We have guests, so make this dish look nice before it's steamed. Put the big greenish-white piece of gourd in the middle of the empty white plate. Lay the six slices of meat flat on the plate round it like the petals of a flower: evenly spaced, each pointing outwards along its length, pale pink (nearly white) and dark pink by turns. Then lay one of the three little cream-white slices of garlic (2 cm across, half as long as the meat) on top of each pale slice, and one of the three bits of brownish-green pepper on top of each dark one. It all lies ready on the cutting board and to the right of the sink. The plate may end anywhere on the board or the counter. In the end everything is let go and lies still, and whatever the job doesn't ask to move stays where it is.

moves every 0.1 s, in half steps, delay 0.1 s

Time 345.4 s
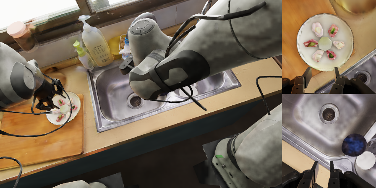C563 R490669337500600500562500579026e561532275 L386667327500600500536500593050e422532238

hold
hold
hold
hold
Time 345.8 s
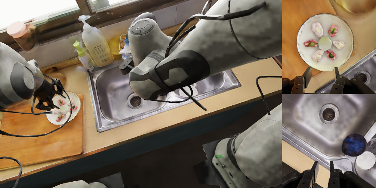C563 R490669337500600500562500579026e561532275 L387667327500600500536500593050e422532238

hold
hold
hold
hold
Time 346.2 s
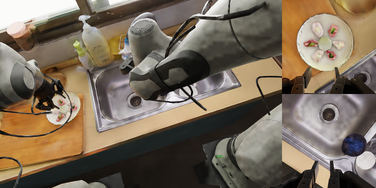C563 R490669337500600500562500579026e561532275 L387667327500600500536500593050e422532238

done
